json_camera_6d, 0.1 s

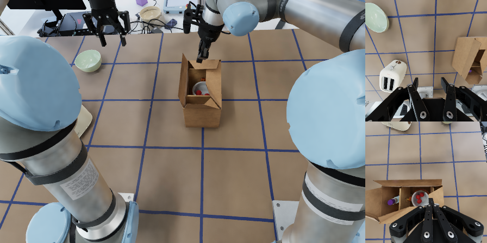R 66 -238 788, -18 47 87, 8 -87 49, 0. L -232 -263 692, 5 73 68, 99 4 -11, 67. Camera 775, -8 -49 -87
{"right": {"position": [0.066, -0.238, 0.788], "rotation": [-0.981, -0.157, -0.115, 0.082, -0.870, 0.486], "gripper": 0.000}, "left": {"position": [-0.232, -0.263, 0.692], "rotation": [0.107, -0.680, 0.726, 0.993, 0.035, -0.113], "gripper": 0.067}}

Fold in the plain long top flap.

{"right": {"position": [0.053, -0.239, 0.769], "rotation": [-0.981, -0.157, -0.115, 0.082, -0.870, 0.486], "gripper": 0.000}, "left": {"position": [-0.232, -0.263, 0.692], "rotation": [0.107, -0.680, 0.726, 0.993, 0.035, -0.113], "gripper": 0.066}}
